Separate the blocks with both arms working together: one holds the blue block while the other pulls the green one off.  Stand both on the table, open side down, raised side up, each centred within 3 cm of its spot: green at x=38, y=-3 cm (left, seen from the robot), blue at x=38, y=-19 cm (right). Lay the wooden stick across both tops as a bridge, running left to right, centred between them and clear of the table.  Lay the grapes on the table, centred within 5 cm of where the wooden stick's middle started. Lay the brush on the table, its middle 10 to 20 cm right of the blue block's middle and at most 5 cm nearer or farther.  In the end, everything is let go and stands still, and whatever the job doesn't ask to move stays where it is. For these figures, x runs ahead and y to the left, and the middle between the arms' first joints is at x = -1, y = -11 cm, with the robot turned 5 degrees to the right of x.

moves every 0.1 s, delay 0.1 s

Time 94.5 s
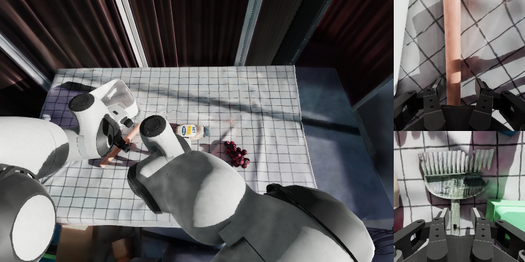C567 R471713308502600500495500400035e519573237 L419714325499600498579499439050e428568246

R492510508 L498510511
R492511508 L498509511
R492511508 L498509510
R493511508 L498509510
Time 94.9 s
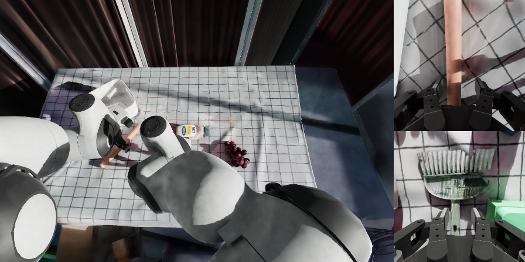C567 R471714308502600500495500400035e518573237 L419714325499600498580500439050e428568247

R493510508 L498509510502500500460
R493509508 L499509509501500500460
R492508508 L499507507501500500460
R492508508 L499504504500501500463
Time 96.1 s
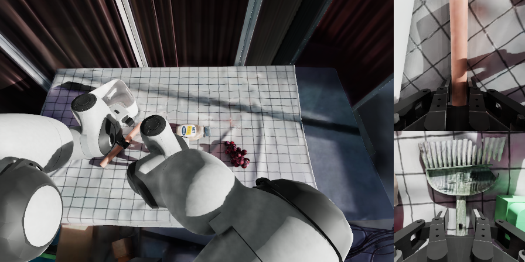C567 R469717311500600500493500400035e516576239 L419717328499600500579501439021e428570250

R501498498500500500465 L500499498
R501498498500500500465 L500499498
R501498498500500500467 L500499498
R502499497500500500476 L500499498
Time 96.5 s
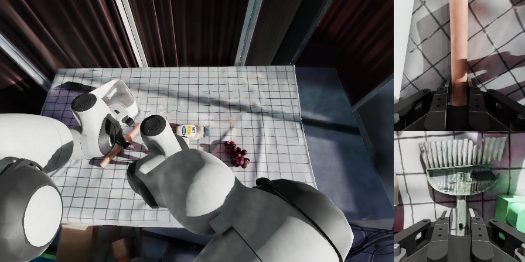C567 R468717311500600500493500400020e516576239 L419717328499600500579501439021e428570250

R502499497500500500483 L500499498
R502499497500500500483 L500499498
R502499497500500500483 L500499498
R502499497 L500499498
R502499497 L500499498
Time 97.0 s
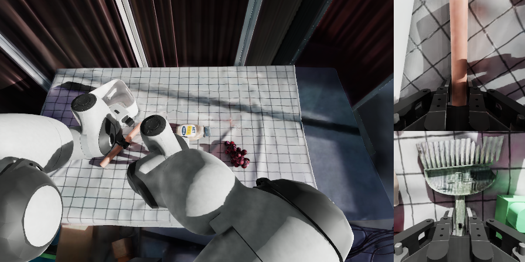C567 R469717311500600500493500400017e516576239 L419717328499600500579501439021e428570250

R501499498 L500499498
hold
L500491499
L500482500
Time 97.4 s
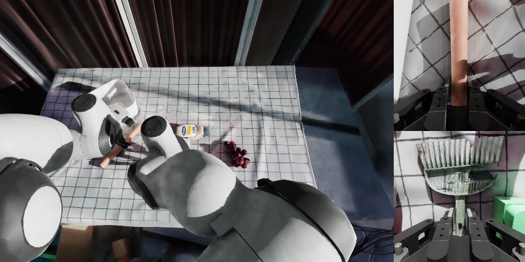C567 R469717310500600500493500400017e517576239 L419717327499600500579501439021e428570249

L499471501
R499499501 L499461501
R499491501 L499459500
R499483501 L499461499
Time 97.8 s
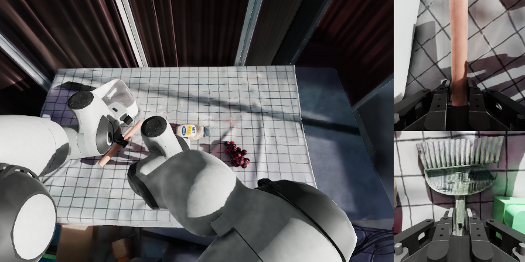C567 R469717310500600500493500400017e517575239 L419711328499600501579501439021e428568246

R500472500 L499472498
R501464499 L498484497
R503463497 L498492497
R505466497 L497497498
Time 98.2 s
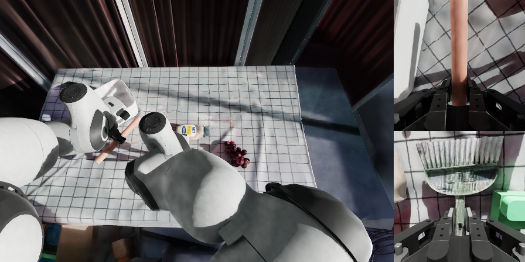C567 R467710311498600501493501400017e519572237 L419703328500600501579501439021e429564241

R507477497499500497490 L497497499
R508488497499500497490 L497497500
R508497498499500496490 L497496501
R508501499499500496490 L497496502
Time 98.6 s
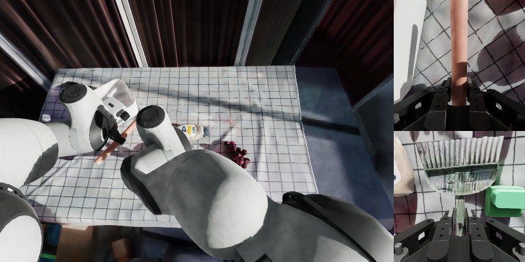C567 R467703310496600501493501400017e522569234 L419704327500600500579500439021e429564241

R507502500499500496490 L498497503
R507501501500500496490 L499498503
R505501502500500497490 L501500502
R503500502
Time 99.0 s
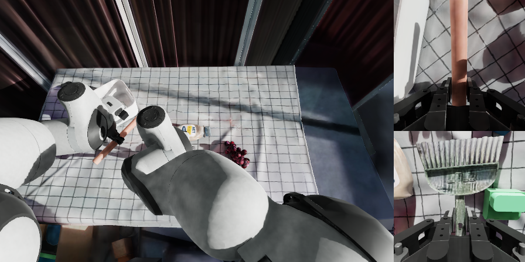C567 R468703310498600500494500400017e522568233 L418702327499600500579501439021e428563240

L502501501
hold
R498500502
R498500502
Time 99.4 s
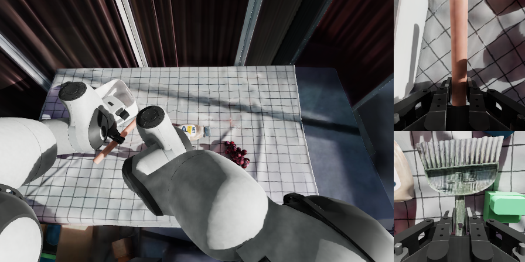C567 R469703310500600500494500400017e522568233 L419702328499600500579501438021e429563240

R498500502
hold
hold
hold
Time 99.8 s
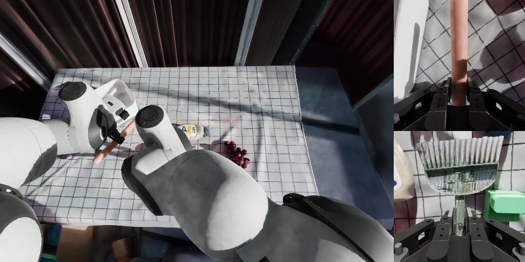C567 R469703310500600500493500400017e522568233 L419702327499600500579501439021e429563240

hold
hold
hold
hold
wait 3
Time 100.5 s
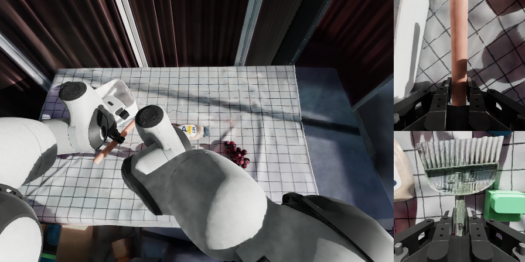C567 R469703310500600500493500400017e522569233 L419702328499600500579501439021e429563240

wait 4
R503490499 L508498495500501500490
R506479498500499500490 L516495490500503500490
R514462495500497500490 L529491482500507500490
R522447492500495500490 L540486474500511499490
R535436487500492500490 L551480465500516499490
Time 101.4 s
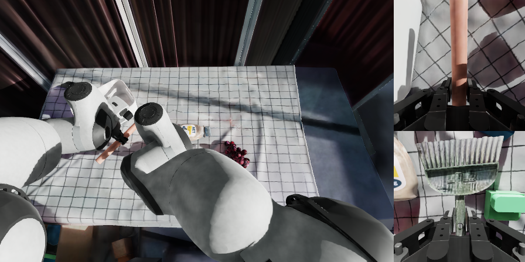C567 R470699311500600500494500400017e524567232 L423703327499600499577501436021e430563240

R546432481500490501490 L557475458501520499490
R560439474500489501490 L559472454501523499490
R569447469500488501490 L559471452501525499490
R576461465499488501490 L557471451501525500490
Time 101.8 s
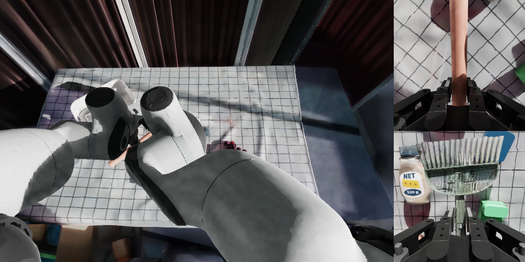C567 R480682310501600501501501400017e534559224 L441699319499600499564500423021e434559233

R579471462499487502490 L555472452501525500490
R580483461500487502490 L554473452501525500490
R580490461500487502490 L553474453501526500490
R578498461501487502490 L553477453501525500490
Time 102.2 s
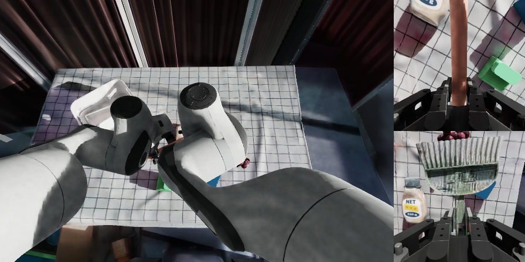C567 R503674304502600500511500401017e548552212 L460692308499600499544500410021e438555222

R576503462501487502490 L553480454501525499490
R572512465502487503490 L551487456501524499490
R569520467502487503490 L548494458500522499490
R560535471503487504490 L537508465500517499490
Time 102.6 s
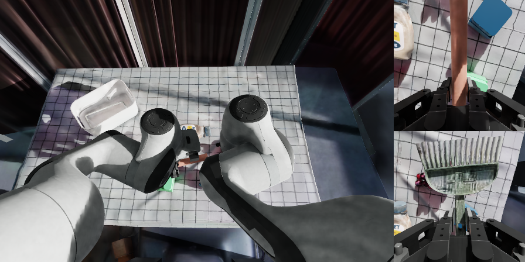C567 R526676297503600498520497402017e559550204 L479688297498600501521501402021e440553214

R551546474503487503490 L527519472500513499490
R534557480503489503490 L513527482500508498490
R520565486502491502490 L504533491500505498490
R509565493502493501490 L498532497500503498490
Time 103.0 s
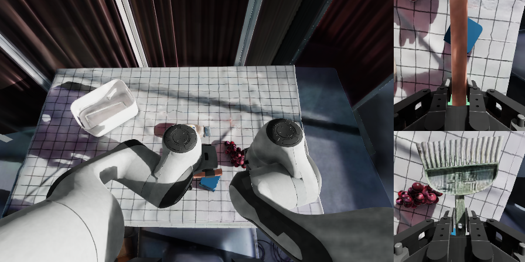C567 R542688290501600499530499405017e561551204 L488691289498600500509500400021e443553214

R502564497501496501490 L497528500
R500556500501497500490 L497521501
R499549502 L496514502
R499537503 L496509503
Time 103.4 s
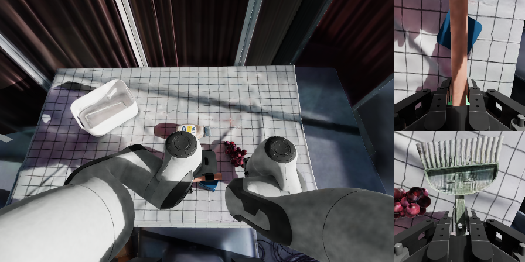C567 R544705288500600499532499405017e552553218 L489699288499600499508499400021e445555220

R498529505 L497507503
R499519505 L497506503
R501513505 L497506502
R502508504 L497505502
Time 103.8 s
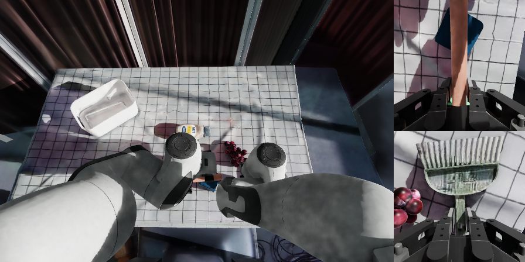C567 R543714288501600499534498406017e545558227 L488701288499600499507499400021e445555222

R502506504 L497504502
R502504503 L497503502
R501504503 L497503502
R501503502 L497502501
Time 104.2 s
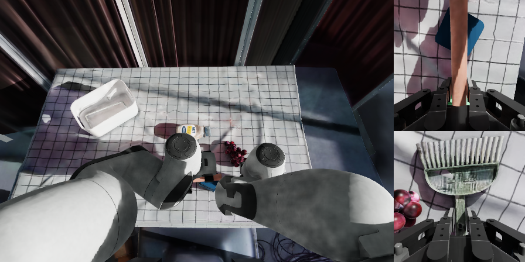C567 R543716288501600499534498406017e544559230 L488701289499600499507499400021e445556223

R501503502 L497502500
R501502502 L497501499
R501501502
R501501502
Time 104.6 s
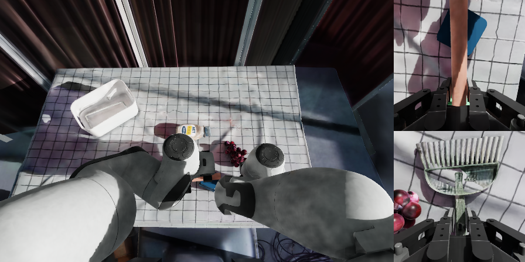C567 R543717288501600499534498406017e544559230 L488702289500600500507500400021e445556223

R501501502
R502501501
hold
hold
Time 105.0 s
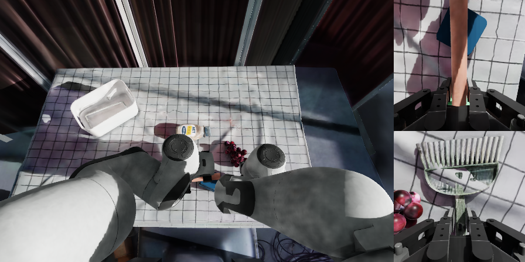C567 R543717289500600500534500406017e544559231 L487702289500600500508500400021e445556223

hold
hold
R501500500501500500519 L501499499500501500528
R501500500501500500519 L501499499500501500528
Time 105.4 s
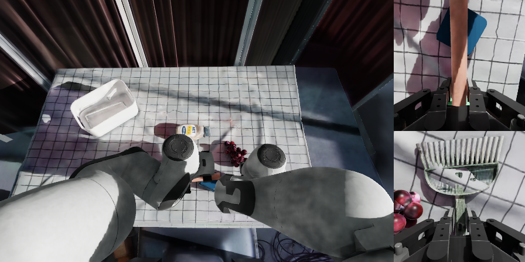C567 R543717289500600500534500406017e544559231 L487702289500600500508500400021e445556223

R501500500501500500519 L501499499500501500528
R501500499500500500511 L500499500500500500520
R501500498 L499499500500500500511
R500500498
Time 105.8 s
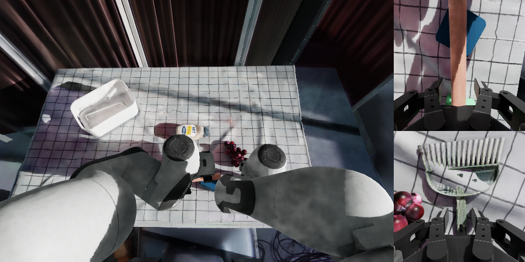C567 R543717289500600501534501406035e544559231 L488702289500600500507500400048e445556223

R500500498
R500500498
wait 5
R500488500 L500490500
R500477500 L500480500
R509461500500500500540 L504464501500503501536
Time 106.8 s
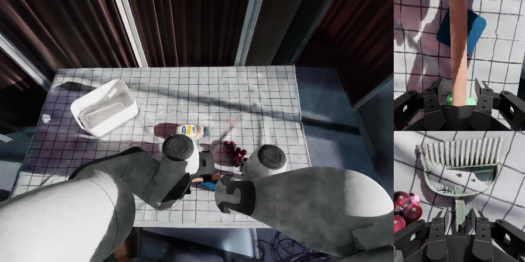C567 R543717289500600500534500406035e545559230 L487701289500600500507500400049e445555222

R517447499500501501540 L508451502500506500536
R534443498500501501540 L525459511500515500534
R548445496500502502539 L540471519499523499525
R560452495500502502530 L552491525498529500516
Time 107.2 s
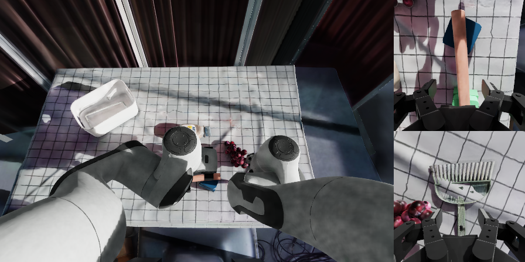C567 R550706292501600501536500407059e552554221 L490690291499600503497503400073e443553215

R567458495500502501522 L558507528497533500507
R569463496499501501513 L561520531496534501500
R569465497 L562527533496535501500
R565468500 L562529535496535501500
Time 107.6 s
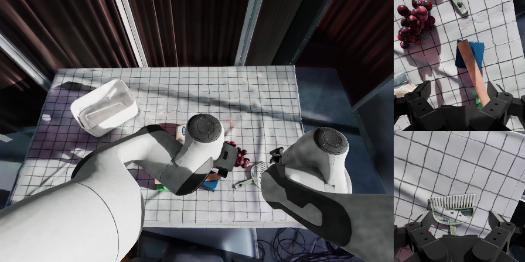C567 R570694292499600501533501406085e563551209 L503687298500600504465504407085e446555221

R561469502 L562529536496535501500
R553474502 L560527535497533501500
R547477502 L558525534497531501500
R537482501499498498500 L551523530497527501500
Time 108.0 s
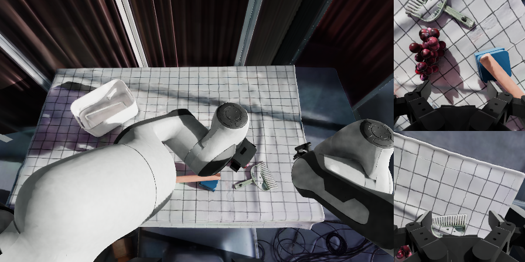C567 R587687293498600502533502406085e567551203 L518692307501600503434503425085e452563235

R531485500498498498500 L546521527497523501500
R521489498498499498500 L537519522498516501500
R514492497498499498500 L531517518498510501500
R509494497 L522515512498506501500
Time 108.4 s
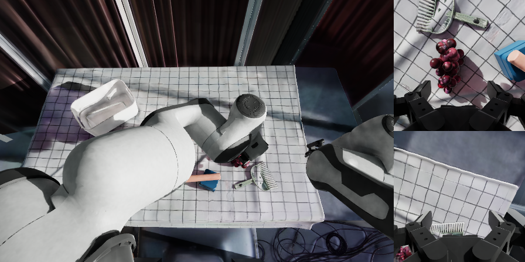C567 R594684294498600502534503406085e568551202 L529695314501600502419502441085e456570243

R507495496 L516512508498503501500
R507495496 L511510505
R507495496 L508509503
R506495498 L507509502
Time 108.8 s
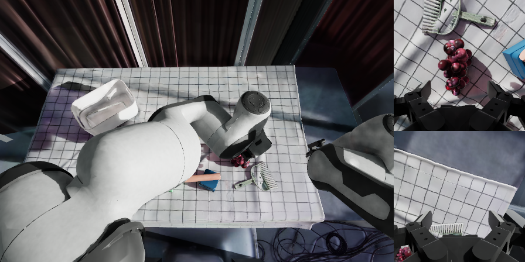C567 R595683294499600501535502406085e568551202 L532697316502600502418503444085e458573246

R504496499 L506509501
R501497500 L506508501
L505506501
R497501501 L503504501
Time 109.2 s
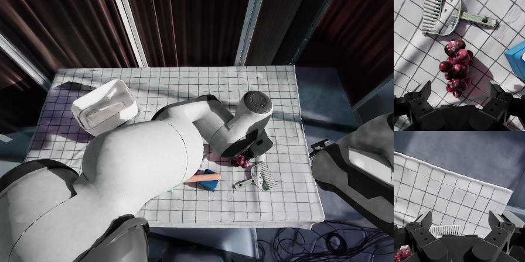C567 R597682293500600501535501406085e569551201 L533698316501600501417501444085e459574247

R497501501
R498502501
L498498500
L498498500
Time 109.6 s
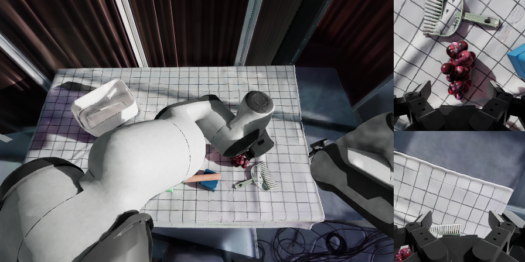C567 R596682293500600501534501406085e569551201 L534699316501600500417501444085e460576248

L498498499
L498498499
L498498499
L498498499
L498498499
L498498499
L498498499
L498498499
L498499498
L499499498
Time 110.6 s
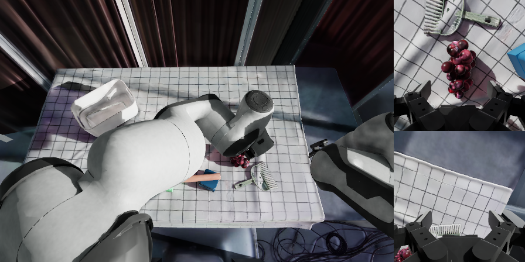C567 R596682293500600500534500406085e569551201 L534699317501600501417501444085e460575248

L499500498
L499500498
hold
hold
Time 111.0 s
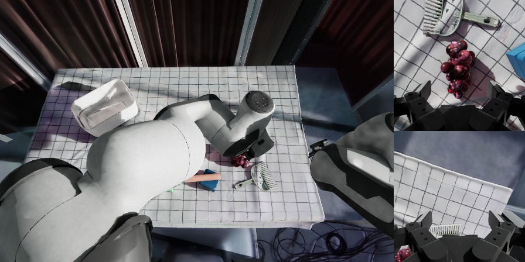C567 R596682293500600500534500406085e569551201 L534699316500600501417501444085e460575248

hold
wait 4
L500510500
L500518500500499500500
L501530500
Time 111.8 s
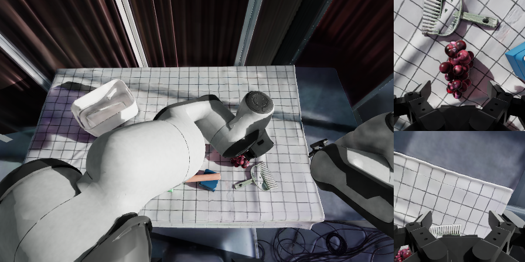C567 R596682293500600501534501406085e569551201 L533699316500600500417500444085e460575248

L503539501500498500500
L506543502
L507544503
L508537504
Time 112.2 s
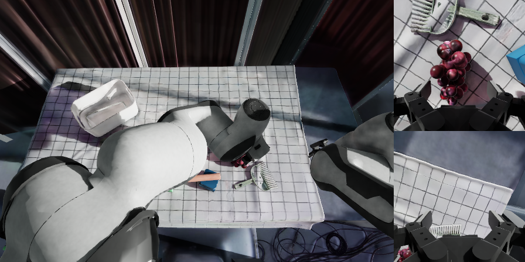C567 R596682293500600501534501406085e569551201 L532707315498600500418499443085e461578249

L508530506
L508520507
L509512508
L509508509
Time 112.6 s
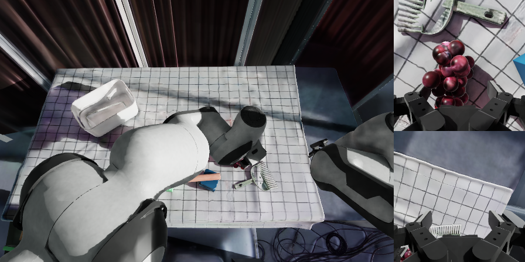C567 R596682293500600501534501406085e569551201 L531714314498600500418498442085e463581252

L509506508
L509507508501499498460
L508507507501500498460
L507508506501500498460
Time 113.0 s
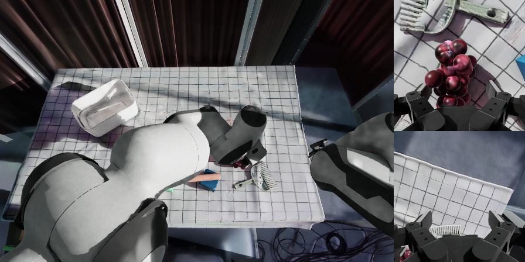C567 R596682293500600500534501406085e569551201 L532714315499600500418499442077e463582252

L505507504500500499460
L503504502500500499460
L502502501500500500460
L501502499500500500460
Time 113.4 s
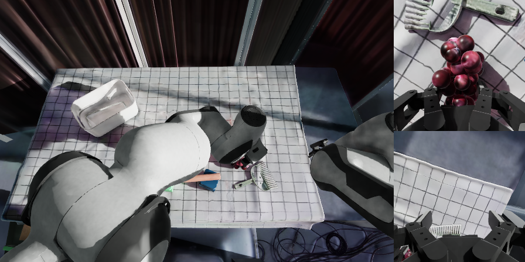C567 R596682293500600500534501406085e569551201 L534716316500600501418500442045e464583253

L500502498500500500460
L500502498500500500460
L500502498500500500460
L500502498500500500460
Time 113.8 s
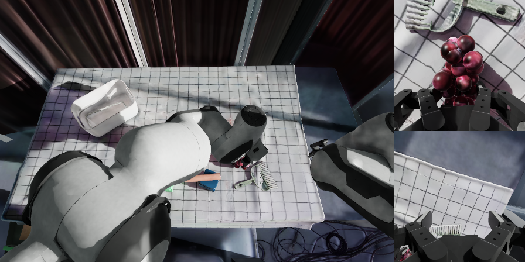C567 R596682293500600501534501406085e569551201 L534715316500600501418501442042e464583253

L500502498
L500502498
L500502498
L500502498
L500494498
L500485498
L499473498
L499462497
L497457496
L496456493
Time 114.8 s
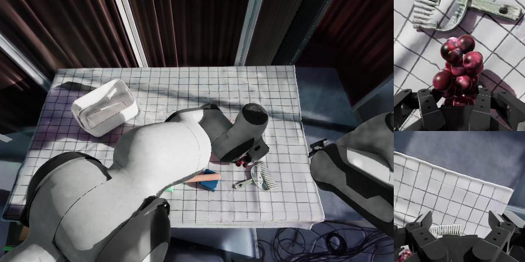C567 R596682293500600501534501406085e569551201 L535711318500600503418502442042e463582252

L494465491
L493476489497499500490
L493485489496499500490
L492490488496499500490
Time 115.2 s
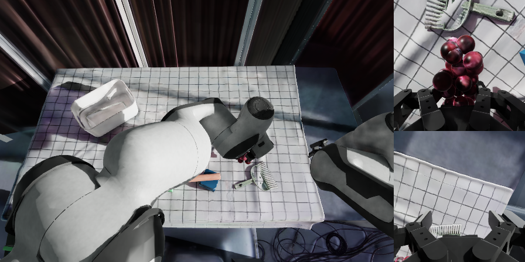C567 R596682293500600501534501406085e569551201 L536705319500600505418503443042e462579250

L492491488496499500490
L493490488496499500490
L494490490497500500490
L495491492
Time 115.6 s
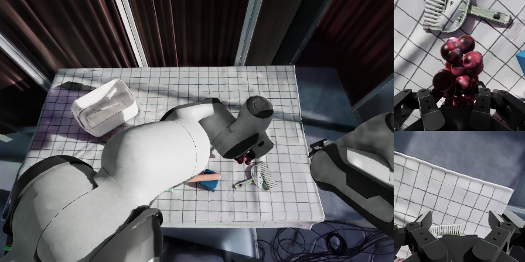C567 R596682293500600501534501406085e569551201 L535704318500600502419501441042e462578250

L496493495
L498497497
hold
L500502501
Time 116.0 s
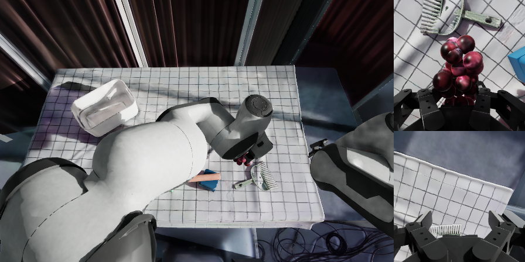C567 R596682293500600501534501406085e569551201 L534702316500600501419500442042e461576248

L501503501
L502502502
L502502502
L502502502
L502502502
L502502502
L502502502
L502502502
L502502502
L502502502
L502501502
L502501503
L502500503
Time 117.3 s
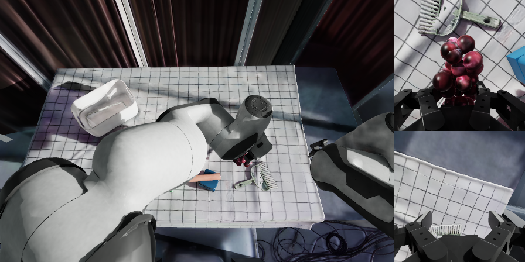C567 R596682293500600501534501406085e569551201 L533702315499600501419500442042e461576248

L502500502
hold
hold
hold
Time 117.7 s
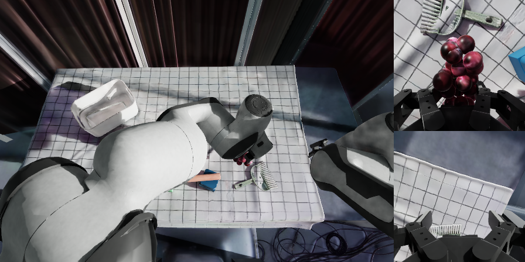C567 R596682293500600501534501406085e569551201 L534702316500600501419500442042e460576248

hold
L493493500
L485487501
L470479502
L455472502
L437471500
L425472497
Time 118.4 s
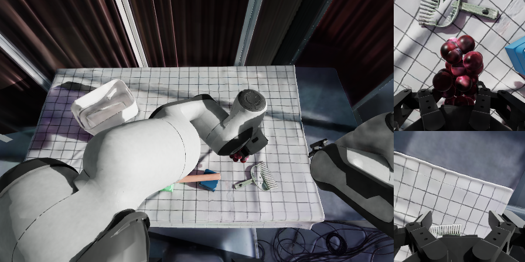C567 R596682293500600501534501406085e569551201 L528699319501600501419501442042e457574247

L418477494
L417482493
L418488491
L419492491
